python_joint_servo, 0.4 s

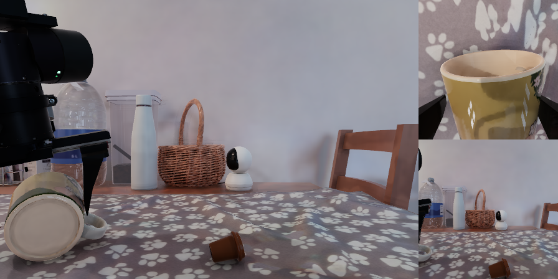R joints -27 87 47 -35 -1 -51, 260 -127 46, 22 -10 -97, 40 -90 18, 86. Camera -51 -313 131, 100 0 0, 0 -100 -1
arm.servo_j([-0.464, 1.525, 0.822, -0.619, -0.014, -0.894])
arm.gripper.move(0.086)

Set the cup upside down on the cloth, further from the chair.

arm.servo_j([-0.665, 1.430, 0.636, -0.369, -0.374, -1.068])
